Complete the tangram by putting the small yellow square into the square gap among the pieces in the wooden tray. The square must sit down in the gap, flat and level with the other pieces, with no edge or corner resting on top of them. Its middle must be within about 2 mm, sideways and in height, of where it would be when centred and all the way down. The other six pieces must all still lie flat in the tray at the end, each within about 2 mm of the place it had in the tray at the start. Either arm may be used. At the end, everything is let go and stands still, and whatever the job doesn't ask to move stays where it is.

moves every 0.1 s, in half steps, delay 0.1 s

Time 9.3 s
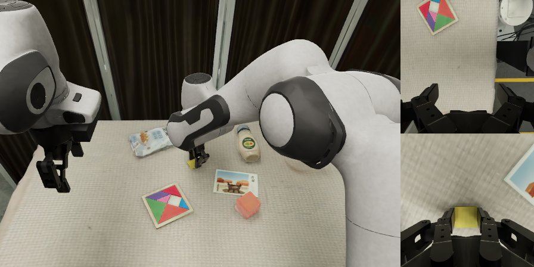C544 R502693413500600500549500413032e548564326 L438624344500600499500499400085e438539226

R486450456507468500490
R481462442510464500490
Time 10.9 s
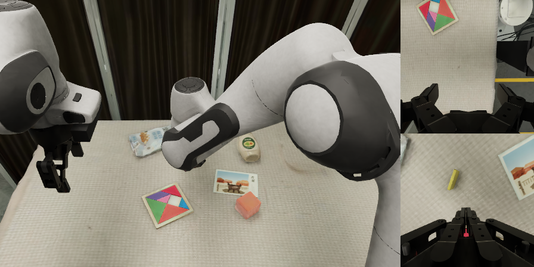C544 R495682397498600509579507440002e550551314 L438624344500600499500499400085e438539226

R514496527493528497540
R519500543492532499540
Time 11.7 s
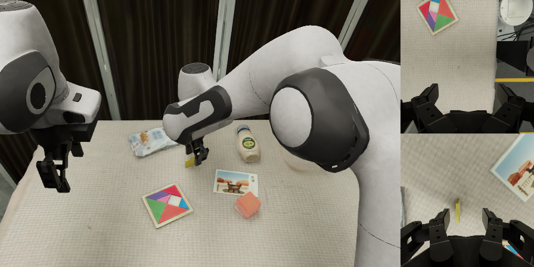C544 R500685408500600499552499415048e548558321 L438624344500600499500499400085e438539226

R504528502
R502520503
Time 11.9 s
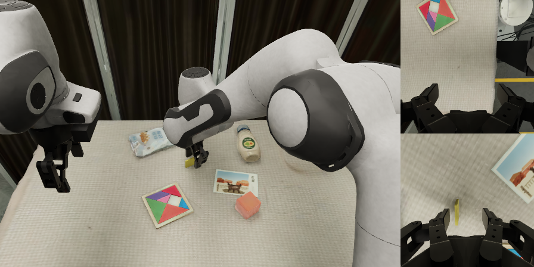C544 R501688408500600499552499415048e548559323 L438624344500600499500499400085e438539226

R502510496
R506502491
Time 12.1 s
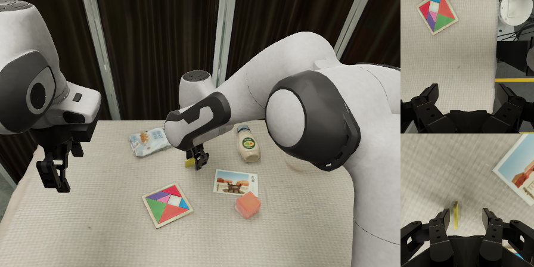C544 R500690407500600499552499415048e548560323 L438624344500600499500499400085e438539226

R509500489
R510500490
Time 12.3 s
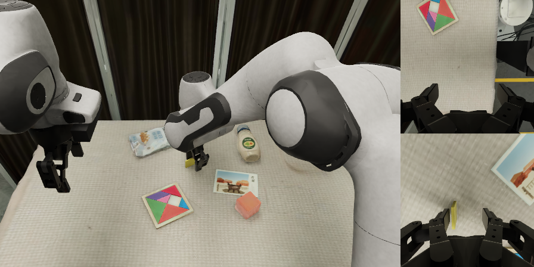C544 R501690406500600499553499415048e548559322 L438624344500600499500499400085e438539226

R510500490
R509500489
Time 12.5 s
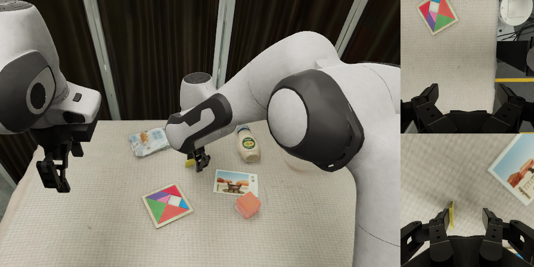C544 R502690405500600499552499415048e548558322 L438624344500600499500499400085e438539226

R507500493
hold
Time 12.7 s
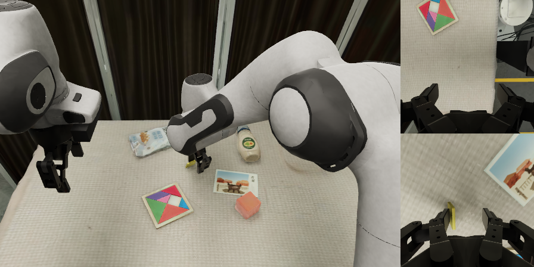C544 R503690404500600500552499415048e549558321 L438624344500600499500499400085e438539226

hold
hold
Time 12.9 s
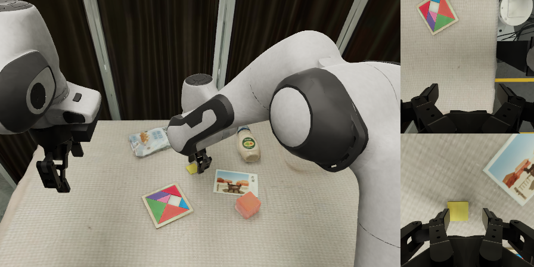C544 R503690404500600500552500415048e549558321 L438624344500600499500499400085e438539226

hold
hold
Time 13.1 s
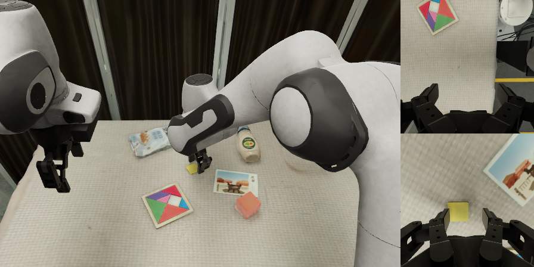C544 R503690405500600500552500415048e549558322 L438624344500600499500499400085e438539226

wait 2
R496506508
R495510513
R493514517
R495508511
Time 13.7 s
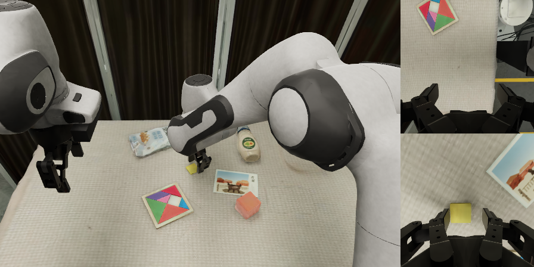C544 R502691406500600500552500415048e549559323 L438624344500600499500499400085e438539226

R496508505
R500510503
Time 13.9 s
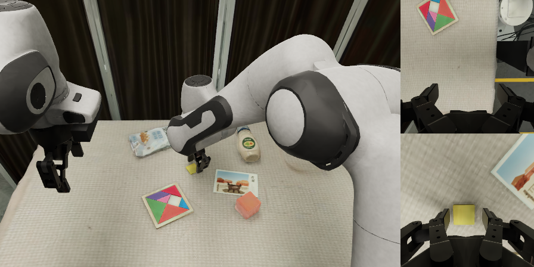C544 R502692407500600500552500415048e548560324 L438624344500600499500499400085e438539226

R498516504
R499516506
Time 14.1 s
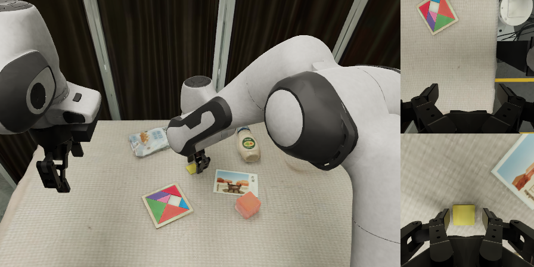C544 R502693407500600500552500415048e548561324 L438624344500600499500499400085e438539226

R499510506
hold
